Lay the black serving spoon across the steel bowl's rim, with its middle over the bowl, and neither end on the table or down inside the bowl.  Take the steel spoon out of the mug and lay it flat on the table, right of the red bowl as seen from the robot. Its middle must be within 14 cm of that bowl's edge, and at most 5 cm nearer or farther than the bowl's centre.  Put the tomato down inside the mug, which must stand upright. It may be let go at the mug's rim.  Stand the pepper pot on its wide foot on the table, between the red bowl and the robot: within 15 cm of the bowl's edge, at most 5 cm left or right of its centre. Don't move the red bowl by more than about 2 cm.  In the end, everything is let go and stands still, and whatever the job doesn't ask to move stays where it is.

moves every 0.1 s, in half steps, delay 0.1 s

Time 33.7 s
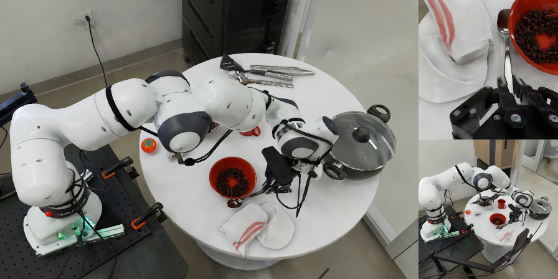C557 R550810404455588484463498593015e482684394

R514514499496500496490
R512512497
R510510497
R508510496
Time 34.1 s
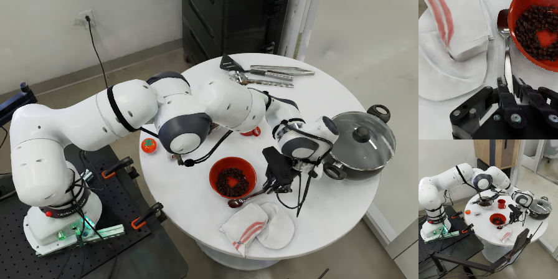C557 R550811404455588484463498593015e482686394

R504508496
R504504494
R502500494
R502498494
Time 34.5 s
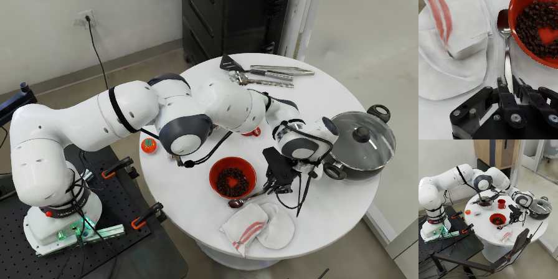C557 R551813404456588484464499593015e482687394

R502498496
hold
hold
hold
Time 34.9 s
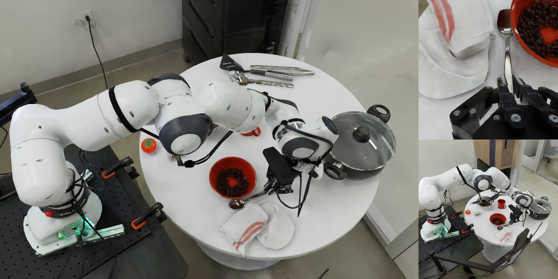C557 R551812403456588482463500593015e482687395

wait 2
R498498500500500500517
R498498500500500500517
R498498500500500500517
R498498500500500500508
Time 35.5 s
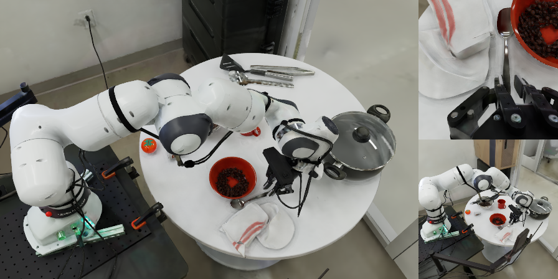C557 R551812403456588482463500593032e482687395

hold
hold
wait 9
R504486502500500500540
R510474505500500500540
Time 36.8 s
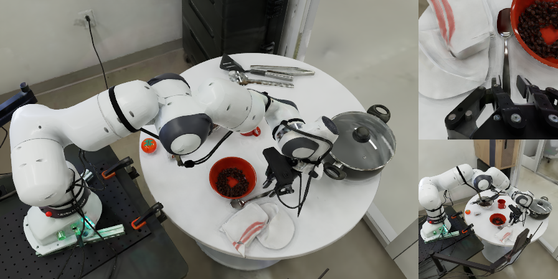C557 R551812403456588482463500593034e482687395

R521442513502496498540
R527416518502494498537
R508398532502482498527
R486388541504470496518
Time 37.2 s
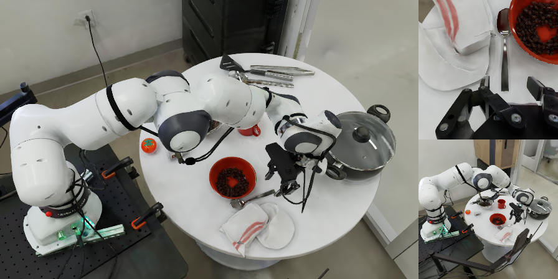C557 R555806405459589482462501592069e481683395

R453406547506462496508
R427426548508458496500
R416446541508460496500
R406462535510460495500
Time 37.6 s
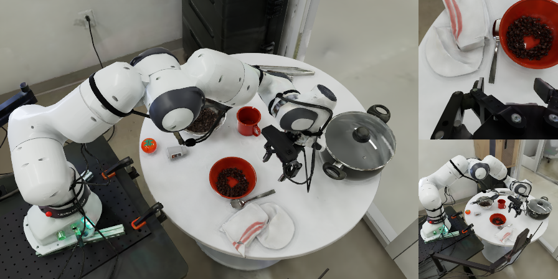C557 R552793413466591476448502585082e476669400

R404468534512458495500
R408472531512460495500
R406474531512460495500
R406476533512460495500
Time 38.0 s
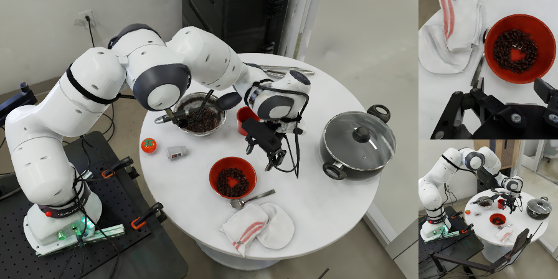C557 R540789419473592473433502574082e468655402

R412478533512460495500
R412480533514460495500
R412480535514458495500
R418482533514460495500
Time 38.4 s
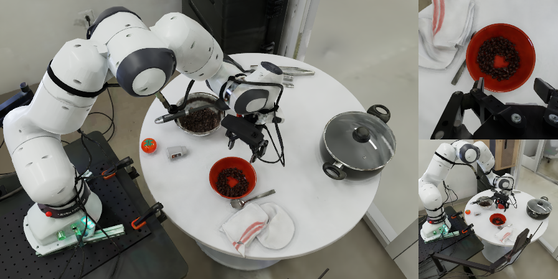C557 R526788424480594473421501561082e461645403

R418482533514460495500
R418484535514460495500
R422484534514460495500
R422486534514460495500
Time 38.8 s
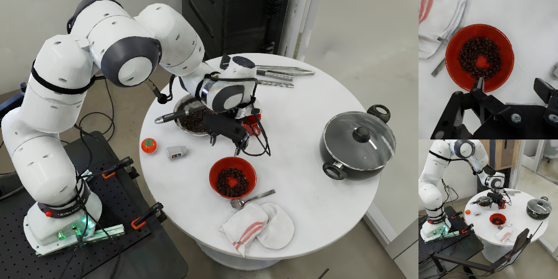C557 R511787430488596475410500544082e453637402

R422486536514458495500
R428488534514460495500
R426488534514460495500
R426488536514460497500
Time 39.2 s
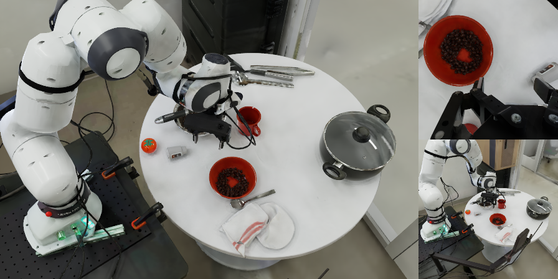C557 R498787435494597478403500526082e447632402

R430488536514462497500
R430488538514460497500
R428490538514460497500
R432490536514462499500
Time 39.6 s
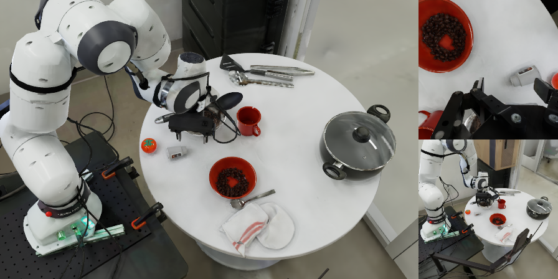C557 R484788439498599483400500508082e442629402

R430492536514460499500
R432492538514460499500
R436492538512460499500
R434492538512460499500
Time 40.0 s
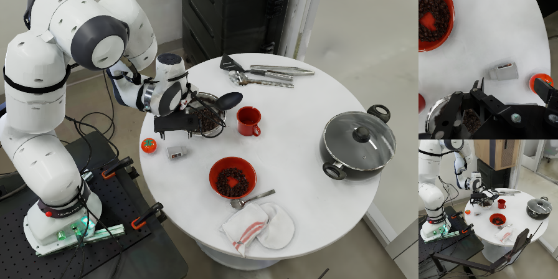C557 R471789443500599488401499490082e438627402

R432492540514460499500
R436492538514462499500
R442490533512464499500
R454490531510468499500
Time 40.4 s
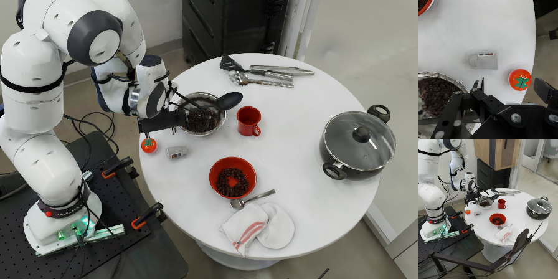C557 R459789446500600493403498474082e436626403

R466488528510472499500
R478488527510478499500
R485488525508480500500
R495490524506484498500
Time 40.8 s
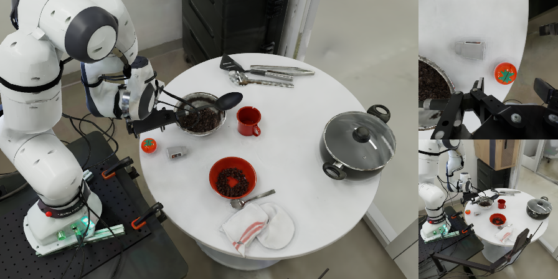C557 R450790447499600496407498463082e434625404

R499490524506486498500
R501490526506488498500
R503490526506488498500
R503490524506488498500
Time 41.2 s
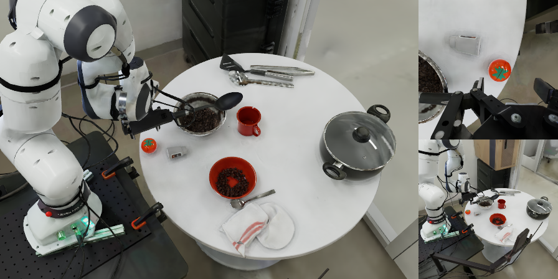C557 R446790447499600497409498458082e433625404

R501490524506488498500
R507488524506490498500
R513488525506492498500
R517488525506494498500
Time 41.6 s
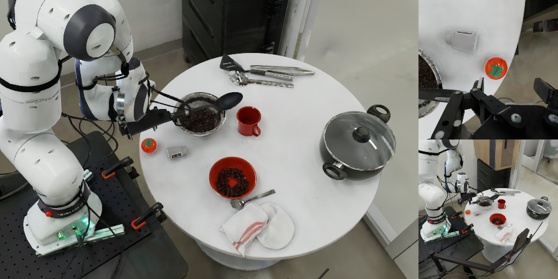C557 R444790448498600498411498455082e432625404

R521488525506496498500
R521490523504496498500
R521490523504496498500
R521492521
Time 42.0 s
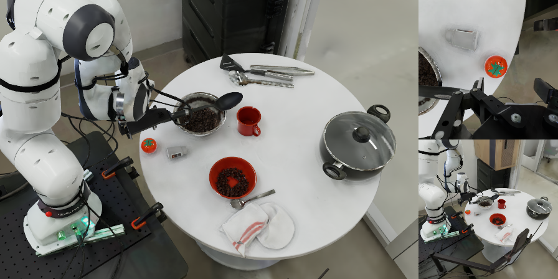C557 R444789449499600499411499454082e432625404

R519494515
R513500509
R506502504
R500504500
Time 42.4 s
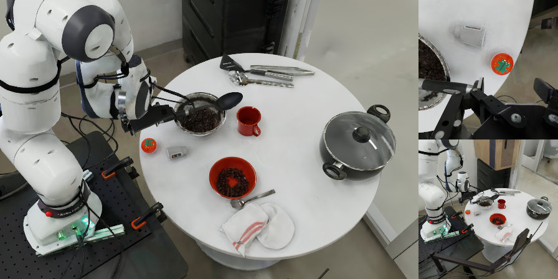C557 R447788451500600501412500453082e432624403

R498504498
R498506498
R498506496
R498504498
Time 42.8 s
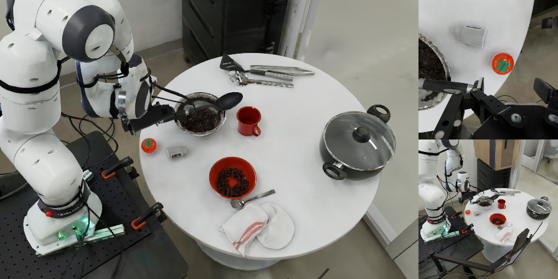C557 R447788451500600500412500453082e432624403

R500504498
R500504500
hold
hold
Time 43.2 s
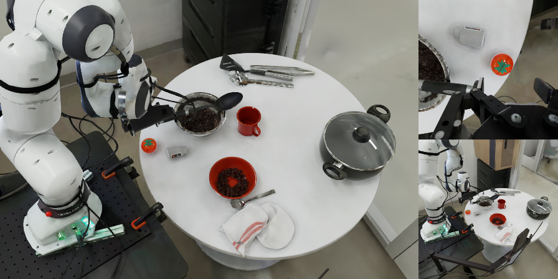C557 R447788450500600500412500453082e432624403

hold
hold
hold
hold
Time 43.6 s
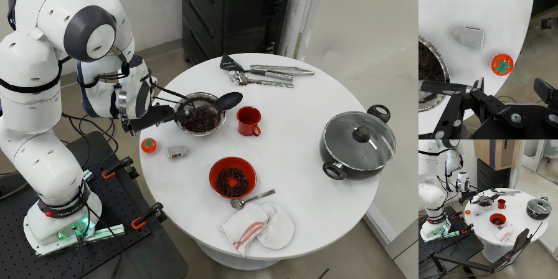C557 R447788451499600500412499453082e433625404

hold
R500514500
R500528500
R500556500
R496580504
R494582506
R492584508
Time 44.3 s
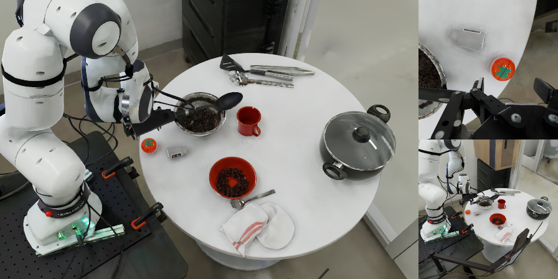C557 R448794449500600499412499453082e434629410

R495576510
R497564510
R499554510
R498544508
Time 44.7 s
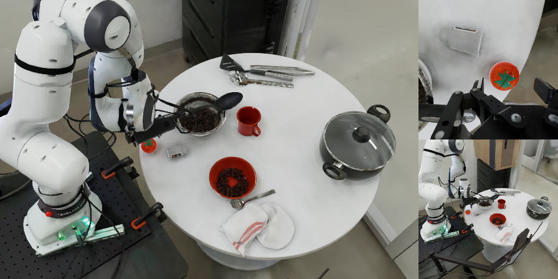C557 R447806449499600498412498453082e436638421

R498532508
R496526508
R496520508
R494520506
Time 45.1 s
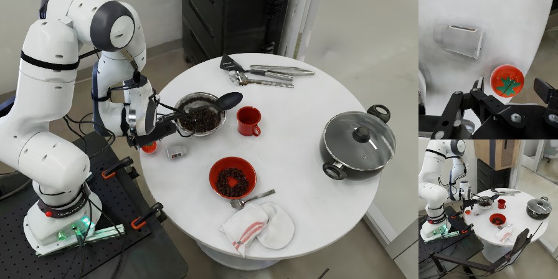C557 R447810450499600498412498452082e437643426

R494520506
R494518506
R494514506
R496508506
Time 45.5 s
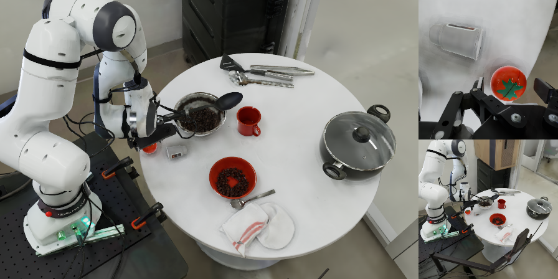C557 R447813450499600498412498452082e437645428

R496502506
R496500504
R494498504
R494498504
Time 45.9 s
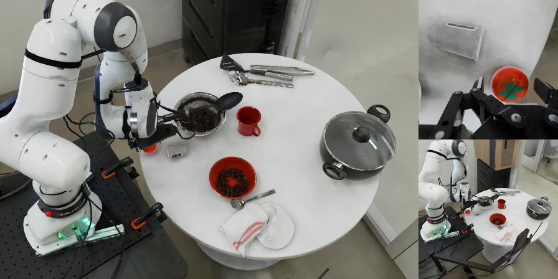C557 R448814450499600499412499453082e437646429

R494498502
R494500500
R496500498
hold
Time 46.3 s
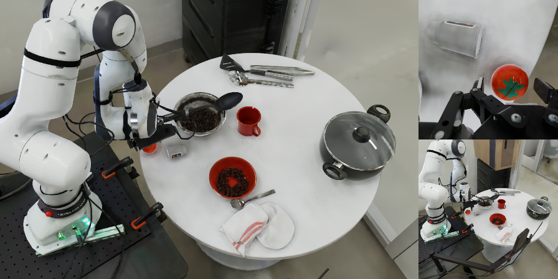C557 R447814451500600500412500453082e436647430

hold
hold
hold
R500498498500500500460
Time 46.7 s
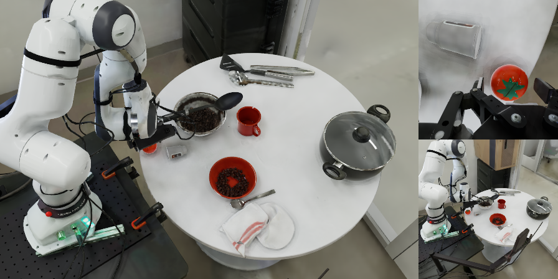C557 R447814451500600500412500453082e436647430

R500498498500500500460
R500498498500500500460
R500498498500500500460
R500498500500500500460
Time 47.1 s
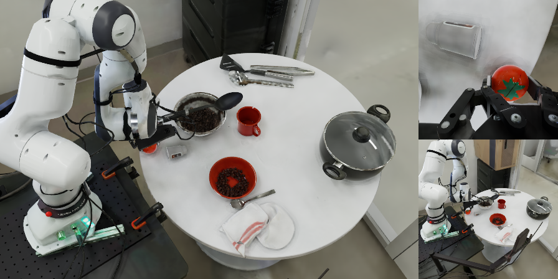C557 R447814450500600500411500454057e436647430

R500500500500500500460
R500500500500500500460
R500500500500500500460
hold
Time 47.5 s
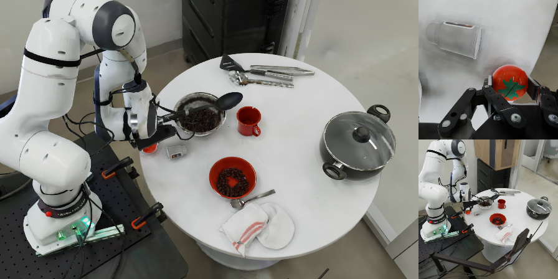C557 R447813450500600500411500454055e437646428

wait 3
R504490498
R510480497
R526450499500496500490
R542422498500494500490
R564392502500488500490
R585372507500482498490
R605370510500476498490
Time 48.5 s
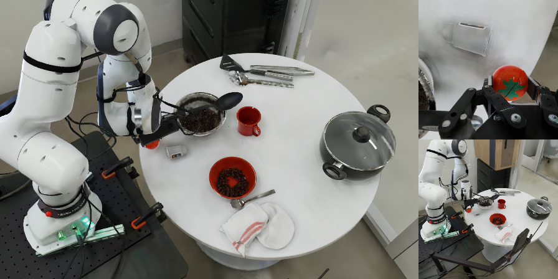C557 R451807452499600501413499451055e440641421

R619374511498472496490
R613398512498474498490
R603420516498476498490
R589438521498478500490
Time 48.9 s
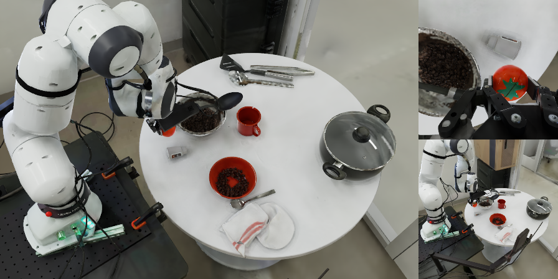C557 R467790454500600501419501442055e446630401

R586452525498480502490
R588456529498480502490
R592458531498480502490
R594464533498480504490
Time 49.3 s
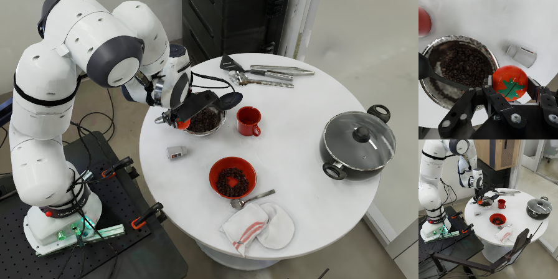C557 R480783457501600500425501434055e447629395

R594470535498482504490
R594476537500482506490
R596482539500482506490
R596486539502482508490
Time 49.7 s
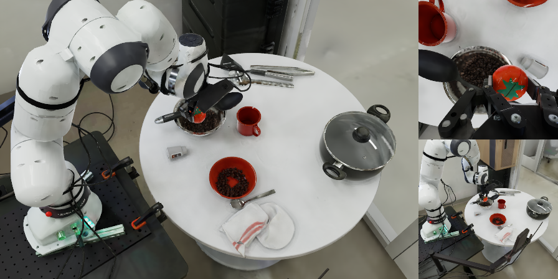C557 R494778460503600499431501428055e450630393

R598490540502482508490
R598494540502482508490
R599498542502482508490
R599502544503482510490
